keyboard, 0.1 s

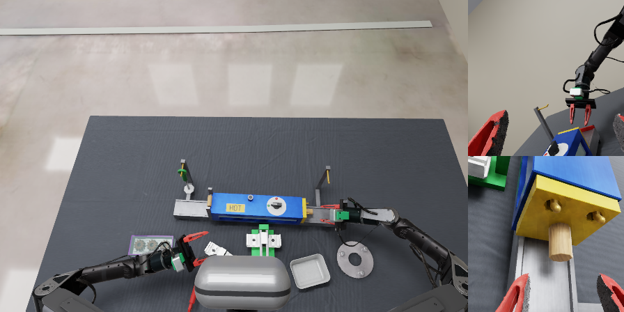R 312 1141 371, -80 53 27, 6 -38 92, 44. L -106 986 218, 92 -35 19, 36 49 -79, 67. Camera 1261, -2 88 48, 100 2 0

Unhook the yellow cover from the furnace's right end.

R> a3 f3 w1 x2
